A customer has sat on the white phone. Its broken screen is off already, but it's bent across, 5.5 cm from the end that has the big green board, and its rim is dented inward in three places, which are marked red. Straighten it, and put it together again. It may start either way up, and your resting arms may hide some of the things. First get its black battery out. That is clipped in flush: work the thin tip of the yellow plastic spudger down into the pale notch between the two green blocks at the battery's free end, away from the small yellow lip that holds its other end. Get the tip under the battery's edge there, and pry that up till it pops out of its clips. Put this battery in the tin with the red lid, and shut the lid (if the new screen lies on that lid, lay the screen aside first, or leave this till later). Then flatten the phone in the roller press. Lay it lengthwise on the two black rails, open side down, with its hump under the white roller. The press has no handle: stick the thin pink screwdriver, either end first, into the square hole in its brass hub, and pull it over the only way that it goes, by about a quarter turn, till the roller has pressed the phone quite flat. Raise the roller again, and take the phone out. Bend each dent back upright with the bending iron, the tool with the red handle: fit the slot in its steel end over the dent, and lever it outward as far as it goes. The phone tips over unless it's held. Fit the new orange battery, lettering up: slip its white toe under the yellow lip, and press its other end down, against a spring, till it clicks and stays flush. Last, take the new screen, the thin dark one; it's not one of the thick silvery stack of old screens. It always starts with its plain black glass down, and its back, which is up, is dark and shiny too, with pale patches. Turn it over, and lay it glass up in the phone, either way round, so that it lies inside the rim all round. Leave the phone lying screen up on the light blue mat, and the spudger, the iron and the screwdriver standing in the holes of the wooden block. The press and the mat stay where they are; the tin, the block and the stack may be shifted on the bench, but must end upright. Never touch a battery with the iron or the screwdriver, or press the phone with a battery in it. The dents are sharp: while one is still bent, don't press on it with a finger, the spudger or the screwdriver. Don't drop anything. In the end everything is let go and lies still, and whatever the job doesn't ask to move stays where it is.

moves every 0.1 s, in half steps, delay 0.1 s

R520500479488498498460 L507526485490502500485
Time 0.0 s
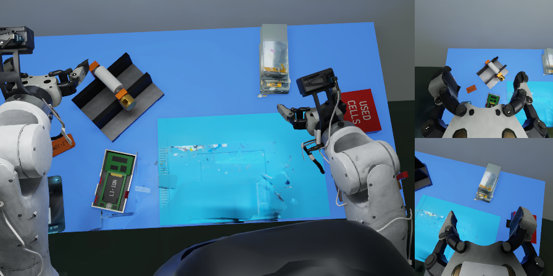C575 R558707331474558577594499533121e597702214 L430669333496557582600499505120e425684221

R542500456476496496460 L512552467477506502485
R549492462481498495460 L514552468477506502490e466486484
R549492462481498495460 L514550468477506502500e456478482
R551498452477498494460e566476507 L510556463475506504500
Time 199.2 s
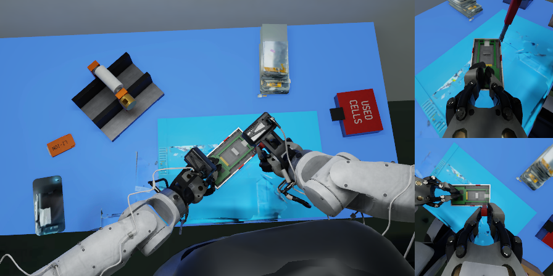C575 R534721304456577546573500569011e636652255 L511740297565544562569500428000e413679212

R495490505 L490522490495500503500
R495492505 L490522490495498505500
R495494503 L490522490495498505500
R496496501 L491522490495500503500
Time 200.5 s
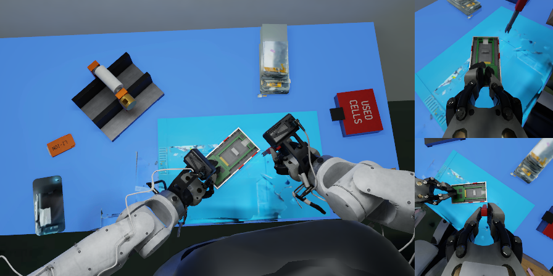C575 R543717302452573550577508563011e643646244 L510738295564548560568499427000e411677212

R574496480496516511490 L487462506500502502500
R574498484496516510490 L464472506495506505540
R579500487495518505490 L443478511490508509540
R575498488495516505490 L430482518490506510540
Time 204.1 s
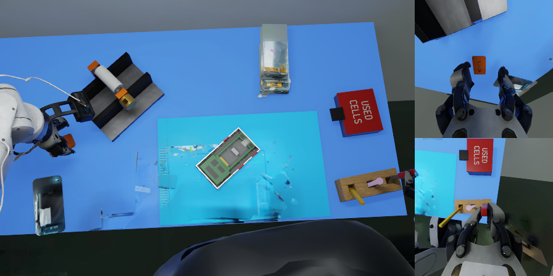C575 R617714287489580560598500518011e644606198 L414735310510599503546498411056e403650232

L483502505497500506500e505480517
L483500505497502506500
L485502506499500506500
L487504504499500506500
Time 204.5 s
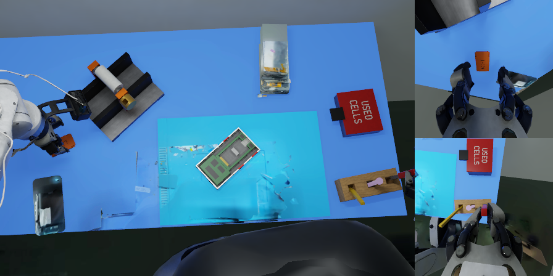C575 R617714287489580560598500518011e644606198 L411736311506600501546498411056e404648234

L489502502
L494500501
Le501488506
Le501488506
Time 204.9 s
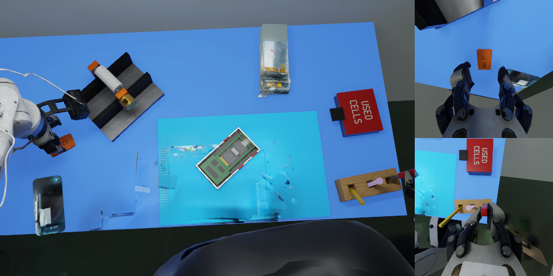C575 R617714287489580560598500518011e644606198 L409736312504600500546499411056e405648235

hold
hold
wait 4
R500508498496500499490 L500512500
R498516498 L502524502
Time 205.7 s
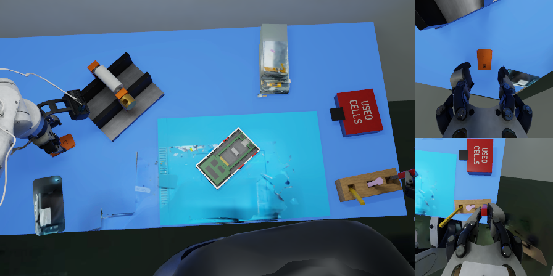C575 R617715287489580559598500518011e644606199 L409736312504600501546499411056e405646236

R500522500 L502530500
R500528498498500500490 L504530499
R501528496 L502528498
R498524498 L502526498e510498514
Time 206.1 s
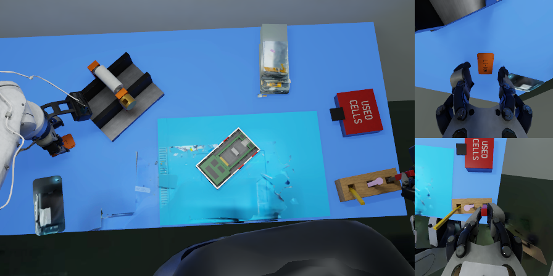C575 R617719287489581558598500518011e645608202 L409741312504600501546499411056e407648237

R500520498 L502520498e508494514
R500512500 L498510500
R500510500 L500508500
R500514500 L500512500
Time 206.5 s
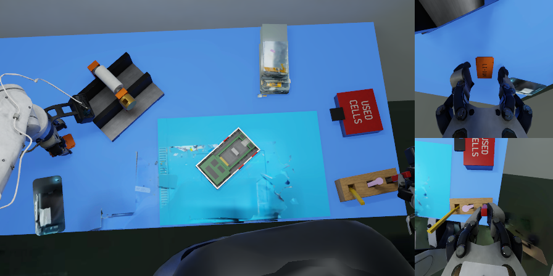C575 R617722287489581558598500518011e646610204 L410745312504600501546499411056e408648239

R500516498 L502516500
R500516498 L502516498
R500510498 L502512498e506492511
R500504498 L500506498500500500460e505488509
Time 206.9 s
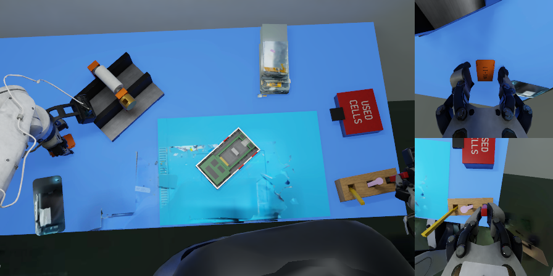C575 R617725287489581558598500518011e647612206 L410747312504600501546499411056e409649239

L496500499500502502460
L500500500500502502460
L500500500498502500464
L500500500498500500464
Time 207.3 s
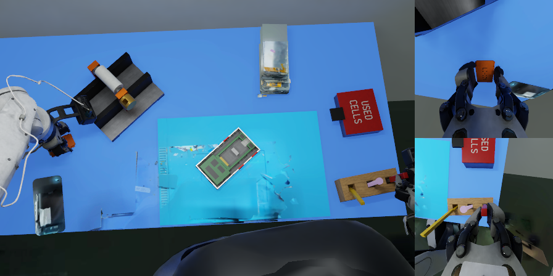C575 R617725287489581558598500518011e647612206 L410748312504600501546499411037e410648240

L500500500500500500464
hold
hold
hold
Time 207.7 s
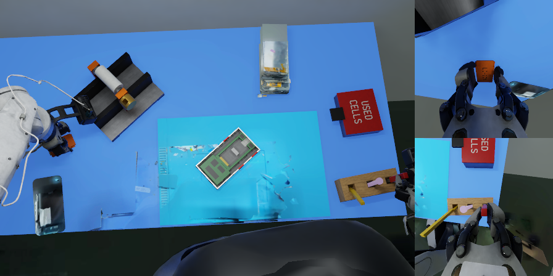C575 R617725287490581558598500518011e647612206 L410748312504600500546498411037e410648240

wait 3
R500500500500500500518 L504476499
R500500500500500500518 L509452497
R500500500500500500514 L529444497502496498490
L550448492505492497490
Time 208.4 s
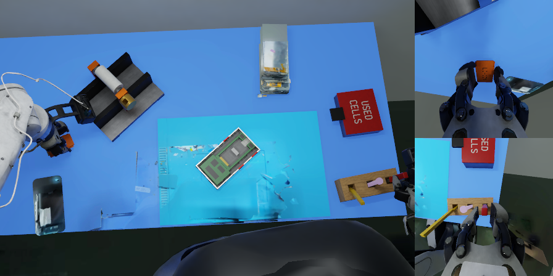C575 R617725287490581558598500518026e647612206 L411742311504600500547498412037e407645239

L555456489505494495490
R501484494 L557460487503494494490
R502468488 L559460488503492496490
R502460488 L565460487503494494490
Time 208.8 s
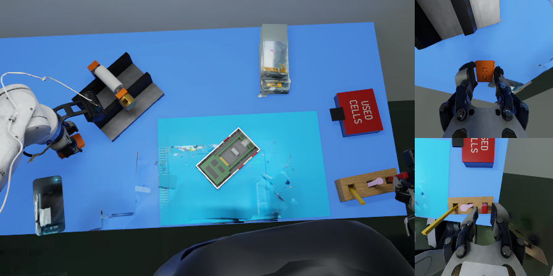C575 R617724286490581557598500518028e647611204 L422734309507600502552498415037e403641235

R501474494 L542474493
R501472494 L543482497503496496490
R500462490 L560482496503492496490
R504456490 L574480494503496496490
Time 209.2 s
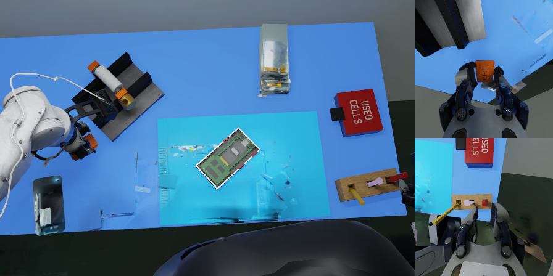C575 R617718283490581557598500518028e644606199 L432729307509599504556498417037e402639234

R503474496 L573488500503496496490
R500490502 L576498505501496494490
R498496502 L578502505501496494490
R498496502 L549502500
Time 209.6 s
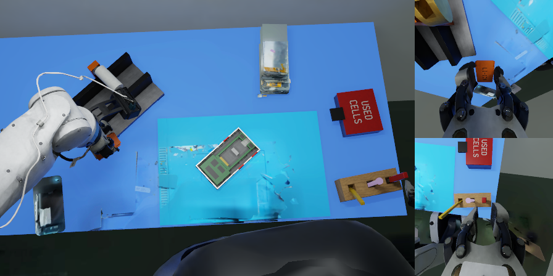C575 R618714282490581557598500518028e641602196 L446727307512599506559498419037e404640236

R497498504 L546504502500498498490
R497498504 L560510506500496498490
L578512505499498496490
L550508503
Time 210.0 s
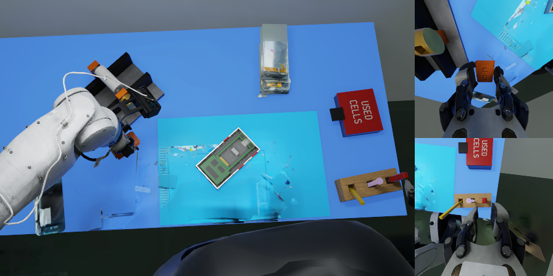C575 R618713282490581557598500518028e641602196 L458729308514599506561497421037e408642240

L548506506501496496490
L561508508501494496490
L578510505501496494490
L552506505e524524514
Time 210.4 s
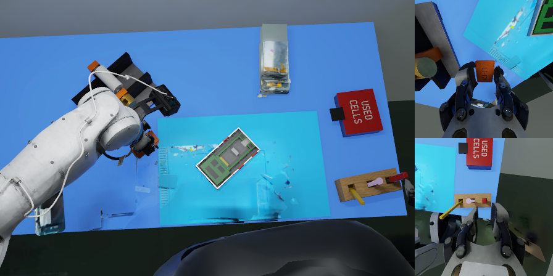C575 R618713282490581558598500518028e641602196 L469731309516599507563496422037e413644245

L550508504499498496490e526524513
L562510507499496496490
L576510505501496496490
L552506503
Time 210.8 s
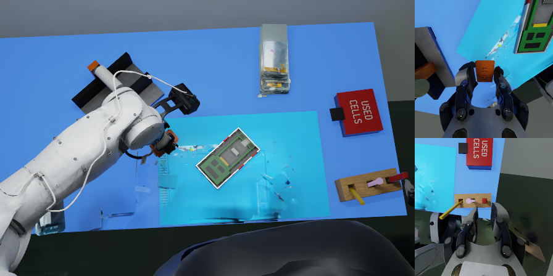C575 R618713283490581558598500518028e641602196 L481733311518598508564494424037e419648248

L553506501499498496490
L562506503499496496490
L577506501499496494490
L551504501
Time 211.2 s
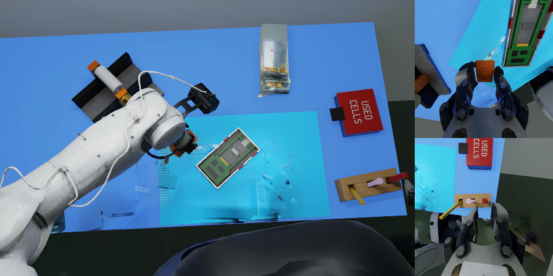C575 R618713283490581558598500518028e641602196 L493734311520598508566492425037e426651252

L549504498
L563504497499496496490
L580504493499498494490
L549502496
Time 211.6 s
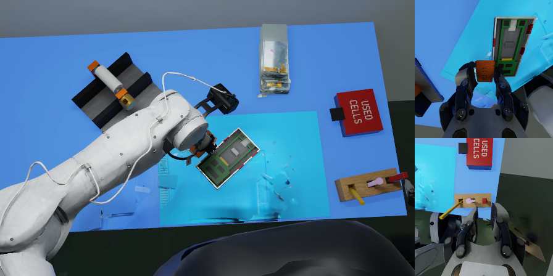C575 R618713283490581558598500518028e641602196 L505735311522597508567491426037e433653255

L547502496498498498490
L551502497499496496490e536520504
L558500494e538520502
L543502495
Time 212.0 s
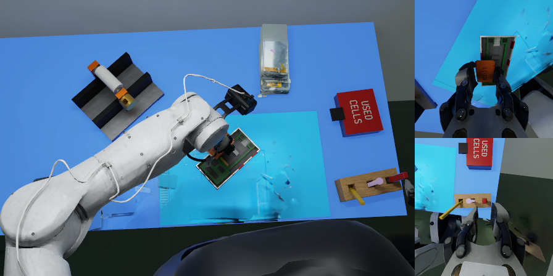C575 R618713283490581558598500518028e641602196 L515735310524597508567489427037e440655256

L535502496498498498490
L521500497
L514506498
L514510498
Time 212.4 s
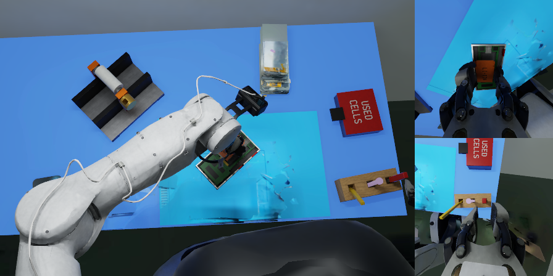C575 R618713283490581558598500518028e641602196 L521736309525596507568488427037e444657257

L517510497
L513510498498498498490
L511510498
L511512498
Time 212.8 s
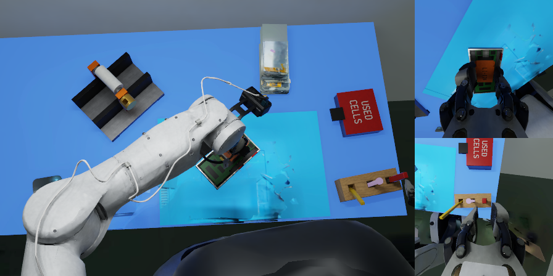C575 R618713283490581558598500518028e641602196 L523738309526596507568487428037e447658257

L513508498
L507504497
hold
hold
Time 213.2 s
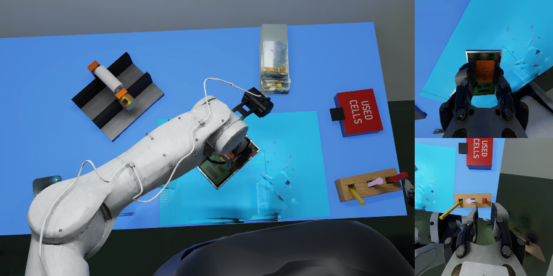C575 R618713283490581558598500518028e641602196 L525739309527596507568486428037e448659257

hold
L502510498
L503518496500502498490
L500518498
L496512501500502502490
L493508505503500505490
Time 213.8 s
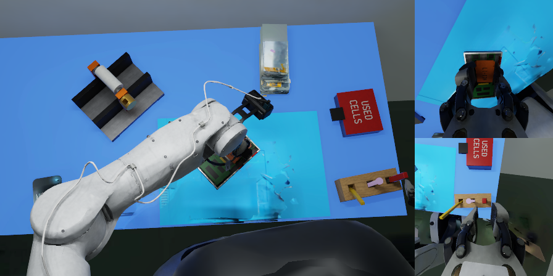C575 R618713283490581558598500518028e641602196 L525742309527596507567486427037e449660256

L495506503507500507490
L498504498512500510490
L501504494514500513490
L500502490509502508490
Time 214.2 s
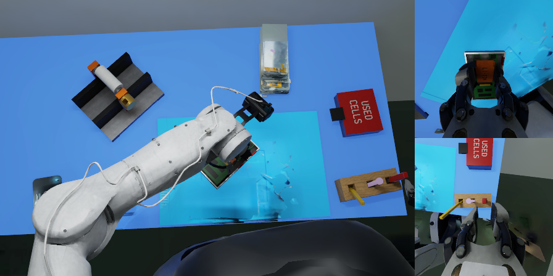C575 R618713283490581558598500518028e641602196 L524743309521597513568495427037e449660256

L496502489
L491500490
L490500490
L493502493500498500515
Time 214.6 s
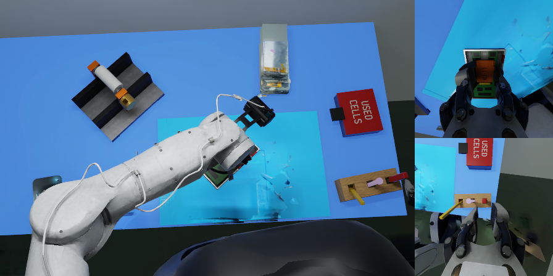C575 R618713283490581558598500518028e641602196 L523743308519597516568498426037e448660256

L496502497500498500515
L498502498498500500512
hold
hold
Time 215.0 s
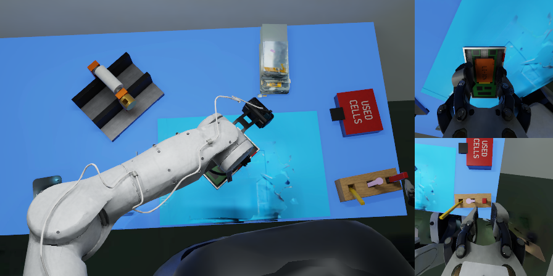C575 R618713283490581558598500518028e641602196 L523743307519597516568498427049e447660256

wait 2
L500482500
L500466500
L509472510497502504500
L516488515494502509500
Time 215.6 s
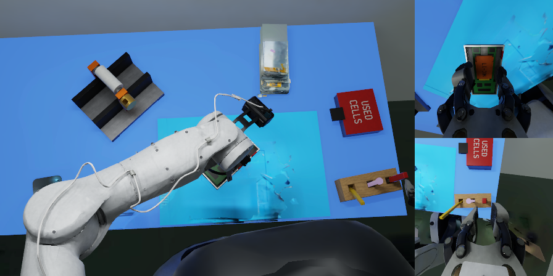C575 R618713283490581558598500518028e641602196 L522740307519597514568498427049e447658257

L519496518492502511500
L519498518492502511500
L510498512497500508460
L503498505500500502460
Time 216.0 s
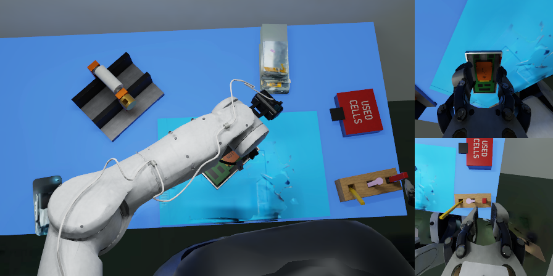C575 R618713283490581558598500518028e641602196 L526739309512599509567498426044e456656259

L498500502500500500463
L498500502500500500482
hold
hold
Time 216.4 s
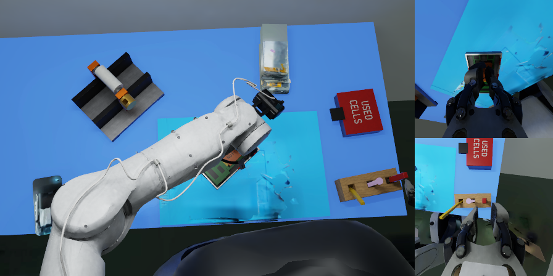C575 R618713283490581558598500518028e641602196 L526739310512599508567498426000e457656259

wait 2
L500512500
L500524500
L500528498
L502522498
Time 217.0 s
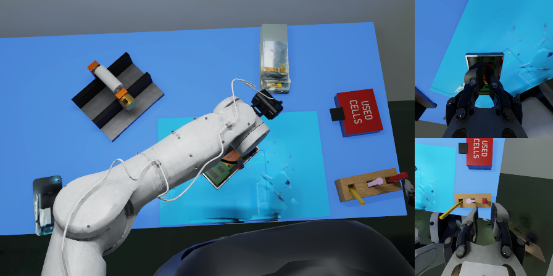C575 R618713283490581558598500518028e641602196 L526742310512599509567498426000e458657259

L502518498
L502518498
L500512498
L500506498
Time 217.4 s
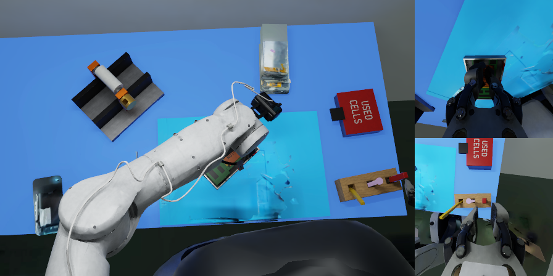C575 R618713283490581558598500518028e641602196 L526745310512599509567498426000e459658258

L501494496
L499482496
L485464483
L474450475
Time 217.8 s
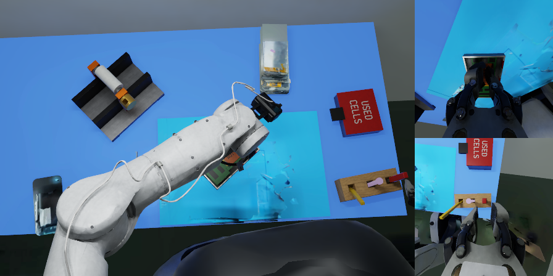C575 R618713283490581558598500518028e641602196 L525743309511599508567499426000e457657258

L469446470
L469446468
L483466481
L497486493e489486502
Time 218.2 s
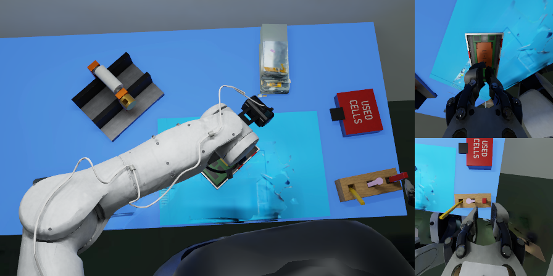C575 R618713283490581558598500518028e641602196 L519734303511599508567499426000e446654258

L502496498e499490504
hold
hold
hold
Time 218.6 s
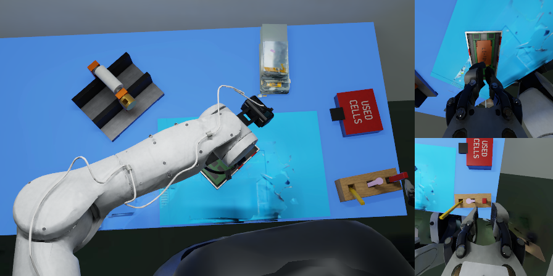C575 R618713283490581558598500518028e641602196 L518732303512599508567498426000e444652259

hold
R485494506504490501540 L473502491500494500540
R472486509510480502540 L445502480500486500540
R467484513512478502540 L431504476500484500540
R468486509512480502532 L433504474500486500540
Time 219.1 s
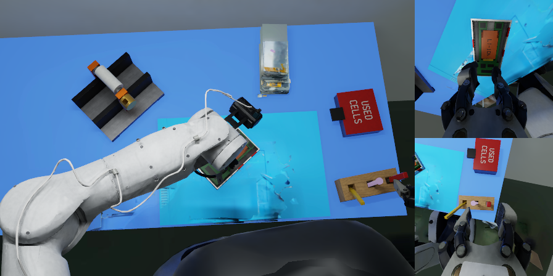C575 R614711284483578560596500527065e641602196 L511732301511599509572499430035e438652257

R468486509512478502521 L434502472500484500540
R468486509510478502509 L433502474500484500536
R468486509510478502500 L433502474500484500520
R468484511512478502500 L431504474500484500508
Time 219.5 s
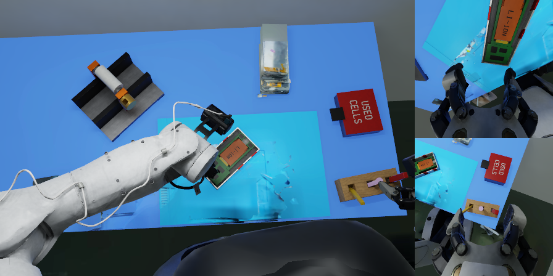C575 R606708286472573563591499542091e641603196 L497733296509599511579499439086e425652251

R470486511512480500500 L435502475500484498500
R469486513512478500500 L435502475500484498500e446486462
R465486512512478502500 L433502474500484500500e448486461
R469486513512480502500 L431502476500484502500
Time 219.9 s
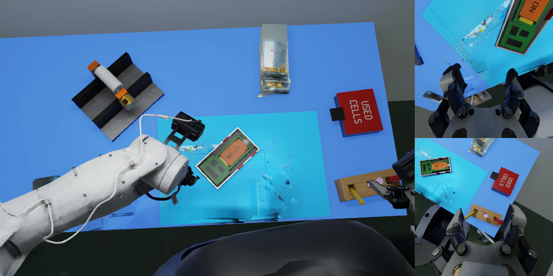C575 R599705288461567563583495556091e642604197 L483733291509599512586498449090e414651243

R467488513514478502500 L433502476500484500500
R467488515514478502500 L433502474500484498500
R467490513513480504500 L433502474500484498500
R467490515513480504500 L433502474500484500500
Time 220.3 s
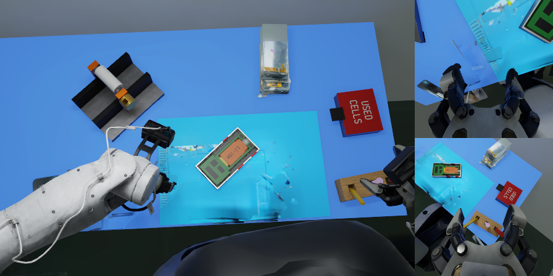C575 R592702291450560562573491568091e644607200 L469734286507599513591499460090e404649233

R465492512514480502500 L433502474500482500500
R465492512514480502500 L435502477500482500500
R465492512513480504500 L433502476500484500500
R465492514515478505500 L433502476502484500500
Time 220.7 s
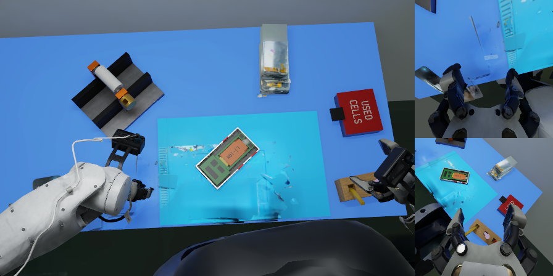C575 R585700293440553560563485577091e646611204 L455735281505599514596499471090e397646223

R465494512515480505500 L433502474500484500500e474492439
R465496512515480505500 L434502472500484498500e478492439
R463498512515480505500 L433502474500482498500
R465498514513482504500 L433502474500482500500
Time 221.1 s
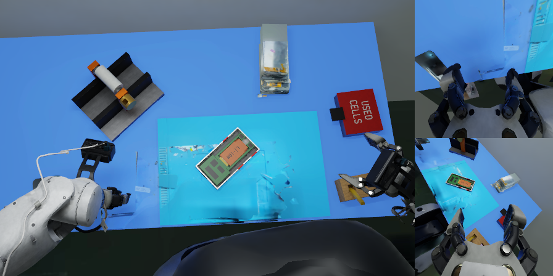C575 R577699295429544555551478583091e649616209 L441735276504599516598499483090e392643211

R463498514515482505500 L433502476500484500500
R463498514517480505500 L431502476500484500500
R465500512515480505500 L431502476500484500500
R465500512515482505500 L431502476500484500500
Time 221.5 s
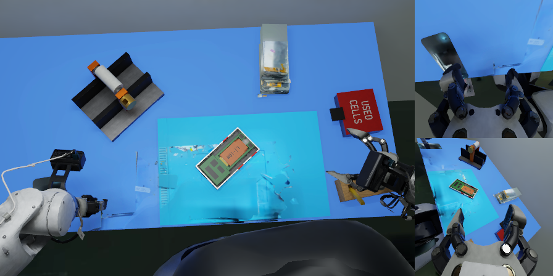C575 R569699297420536549540470587091e650622216 L428735271502599516600499494090e389639201

R463500514515482505500 L431502476500482500500
R465500512515482505500 L437502479500484500500
R478498508510488504500 L458502487500490500500
R485498507508492503500 L465502490500492500500
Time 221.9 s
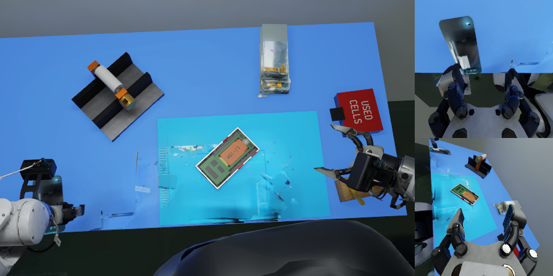C575 R562699299413528541530463588091e651629222 L415736267500599516600499505090e388635193

R485500507508492503500 L467502490500492500500
R483500507508492503500 L465500490500492500500
R486498508508492501500 L475500492500494500500
R491498507506494501500 L479500492500494500500
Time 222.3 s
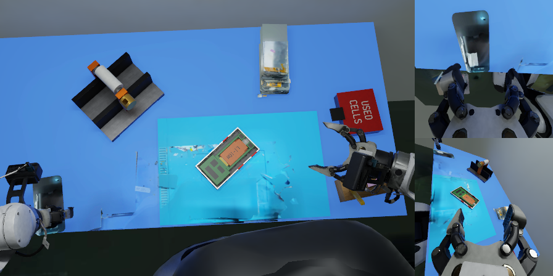C575 R559699300411525537525459588091e650632226 L409736265500599516599499511090e388633190

R493500505504496501500 L485500495
R491500503504496501500 L485502495500496500500
R491498503504496501500 L485502495
R493498503504496501500 L485500495500496500500
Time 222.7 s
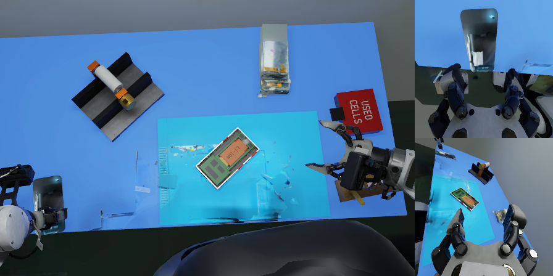C575 R557699301409523535523457587091e650634228 L405736264499599517599499513090e388632189

R493500503504496501500 L487500496
R497500504 L492500497
hold
hold
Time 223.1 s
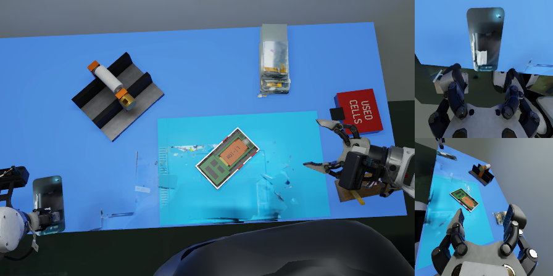C575 R556699301408522534521455587091e650635229 L403736263499599517599499515090e388631188

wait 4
L500506502500500500494
L499512504500500500494
L502514502
L502514502
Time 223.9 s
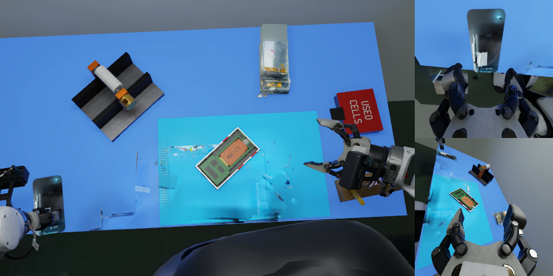C575 R556699301408522534521455587091e650635229 L403737263499599517599499515085e388632189

L502516502
L502514502
L502514500
L502514502
